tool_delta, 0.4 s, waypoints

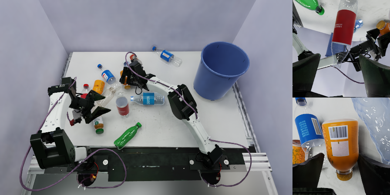R -127 914 666, -52 59 62, 83 51 21, 73. L -201 770 415, 62 77 14, -41 17 89, 85. Camera 951, 0 86 51, 100 0 0

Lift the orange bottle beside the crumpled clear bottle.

R499504503500502498499 L500500500500500500501
